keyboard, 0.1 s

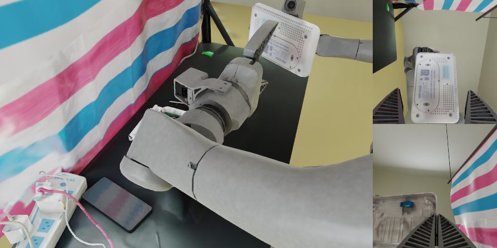R 155 335 756, -60 -43 -67, -75 1 66, 2. L 158 335 617, 52 1 86, 0 -100 0, 119. Camera 664, 0 64 77, 100 0 0

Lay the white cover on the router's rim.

R> x2 L> d6 r1 w8
